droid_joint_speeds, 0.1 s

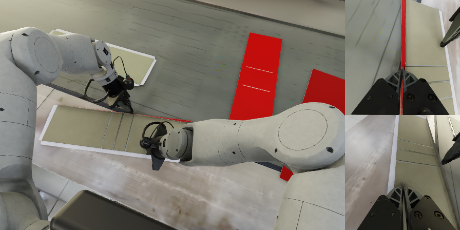R joints 9 -88 -50 -97 73 3 0, 322 163 16, 4 61 -79, 94 25 24, 0. L joints -12 -62 84 -59 -94 -12 -59, 440 280 20, -12 -44 -89, -94 -25 25, 0. Camera 91 -41 771, 45 19 -87, 38 -93 0

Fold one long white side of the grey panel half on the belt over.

[0.02, 0.04, -0.01, -0.23, 0.00, 0.05, -0.18, 1.00, -0.01, 0.00, 0.01, -0.03, 0.01, -0.01, 0.03, 1.00]
